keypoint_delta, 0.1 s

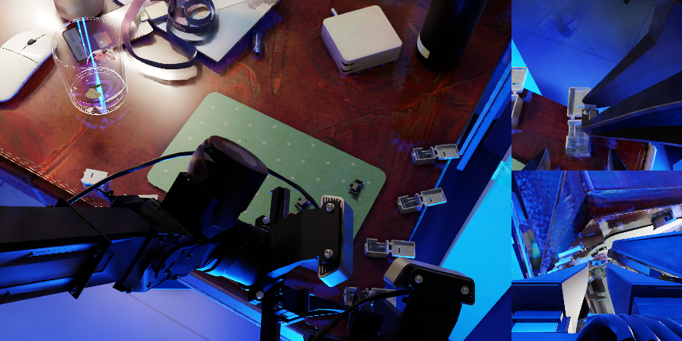R 131 666 254, -12 48 87, -94 -35 6, 17. L 100 676 272, 84 54 -8, -9 -1 -100, 34. Camera 704, 2 85 52, 100 -3 0

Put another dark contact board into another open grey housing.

R501506499495498500504500500 L505508500501501501500499510
